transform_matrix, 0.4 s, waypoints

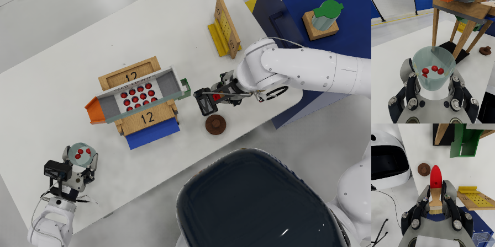R 386 -204 213, 16 31 -94, 98 -20 10, 26. L 482 207 143, 61 -77 -17, -78 -63 5, 75. Camera 195 47 1314, 16 -11 -98, -56 -83 0
right matrix: 0.153 0.975 0.159 0.386 0.932 -0.196 0.306 -0.204 0.330 0.101 -0.939 0.213; gripper: 0.026
left matrix: 0.143 -0.779 0.611 0.482 -0.102 -0.625 -0.774 0.207 0.984 0.048 -0.169 0.143; gripper: 0.075

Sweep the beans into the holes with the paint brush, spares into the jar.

right matrix: 0.164 0.980 0.114 0.368 0.979 -0.175 0.100 -0.265 0.118 0.095 -0.988 0.123; gripper: 0.000
left matrix: 0.129 -0.874 0.468 0.410 -0.136 -0.483 -0.865 0.244 0.982 0.048 -0.181 0.093; gripper: 0.035
